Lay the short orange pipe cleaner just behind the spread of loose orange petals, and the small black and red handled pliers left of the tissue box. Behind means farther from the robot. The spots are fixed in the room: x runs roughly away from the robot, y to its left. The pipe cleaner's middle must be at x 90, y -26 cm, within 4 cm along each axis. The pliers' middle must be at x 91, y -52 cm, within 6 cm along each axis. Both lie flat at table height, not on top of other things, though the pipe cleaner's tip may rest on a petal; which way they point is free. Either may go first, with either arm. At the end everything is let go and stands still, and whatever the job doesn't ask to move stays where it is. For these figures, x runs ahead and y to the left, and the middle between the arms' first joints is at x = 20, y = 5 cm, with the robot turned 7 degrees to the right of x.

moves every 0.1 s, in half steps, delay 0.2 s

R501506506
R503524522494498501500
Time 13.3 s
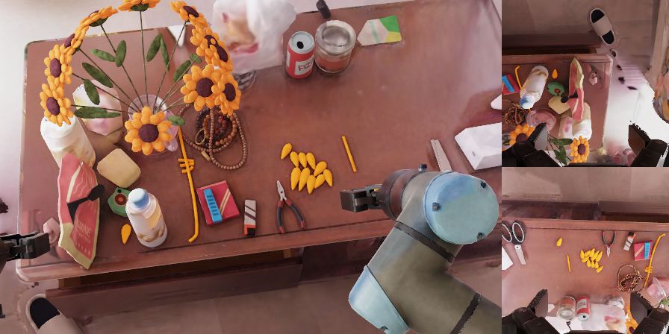C563 R556726352493587548401500485088 L413725331493587549401498489088

R505554546486498503500
R504588571481496505500
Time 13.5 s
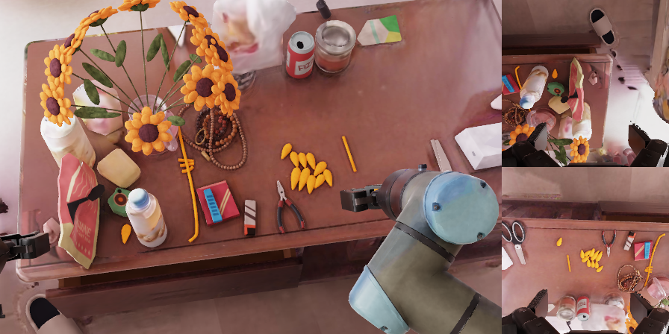C563 R556727353492588548401500485088 L413725331493587549401498489088

R496616587476496504500
R479648595472494503500
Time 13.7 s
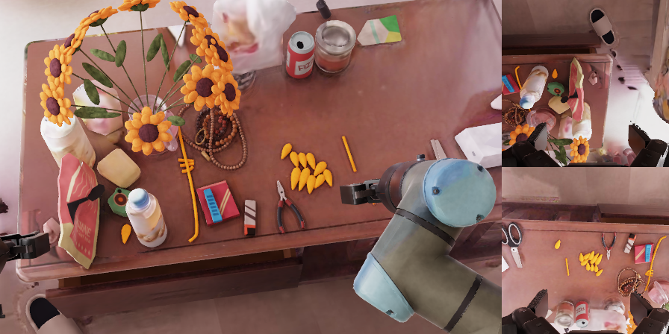C563 R557737361490591541401497483088 L413725331493587549401498489088

R460672598469494499500
R441694590469492497500
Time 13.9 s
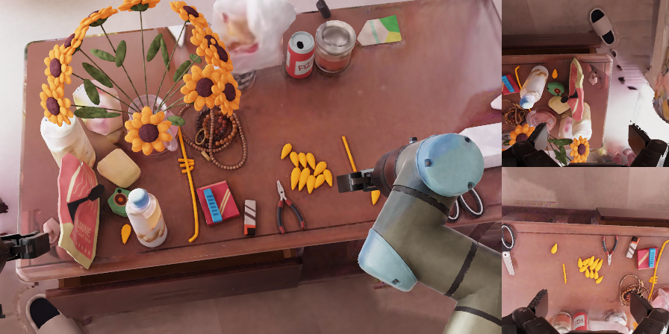C563 R555747368489593534402495482088 L413725331493587549401498489088

R424706578468492493500
R413710556469492491500
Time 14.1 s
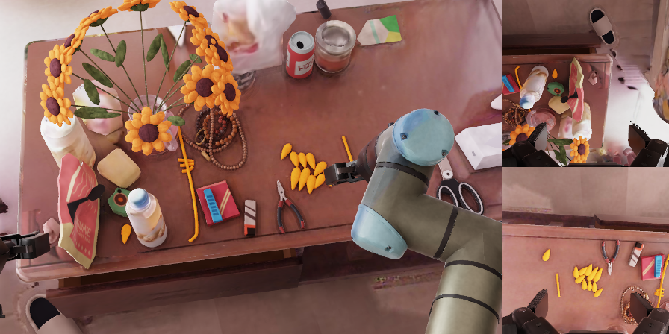C563 R551764377489596524402494480088 L413725331493587549401498489088

R406706537472492488500
R411688515478492487500
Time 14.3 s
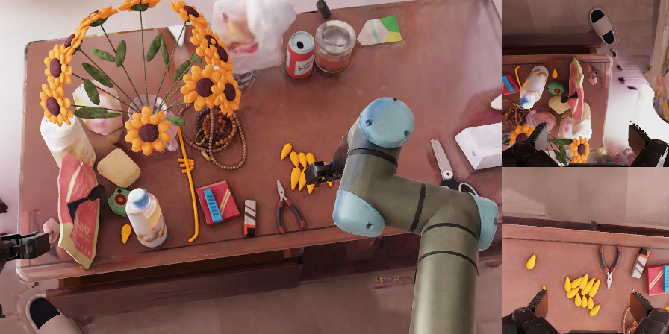C563 R543784383491599514403495478088 L413725331493587549401498489088

R420660502483494488500
R439622494487496489500
